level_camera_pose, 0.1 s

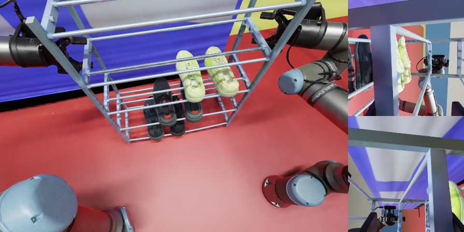R 264 360 483, -93 13 34, 14 99 2, 87. L -252 368 380, 95 23 21, 23 -97 5, 87. Camera 928, 0 90 43, 100 0 0
R566590371407513534514599502087 L437592345595523521523403505087

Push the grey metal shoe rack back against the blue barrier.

R564590380406513533514599502088 L435592353595523523523403504088
